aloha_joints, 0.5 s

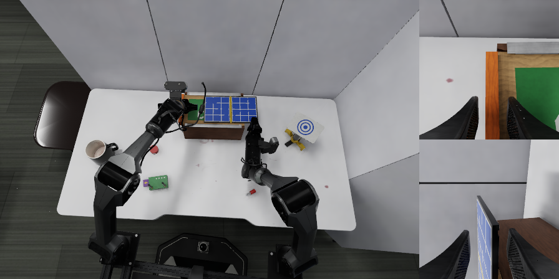R joints 30 122 -53 39 -57 72, 484 -167 136, 98 -6 -18, -18 1 -98, 32. L joints -24 123 -106 22 46 -37, 530 131 165, 58 2 -82, 4 -100 0, 25. Camera 52 -18 996, 37 3 -93, 7 -100 0
[-0.416, 2.144, -1.843, 0.378, 0.799, -0.645, 0.25, 0.530, 2.122, -0.920, 0.674, -1.002, 1.256, 0.32]

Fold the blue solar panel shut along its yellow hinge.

[-0.416, 2.144, -1.843, 0.378, 0.799, -0.645, 0.26, 0.512, 2.126, -0.980, 0.676, -0.931, 1.210, 0.22]
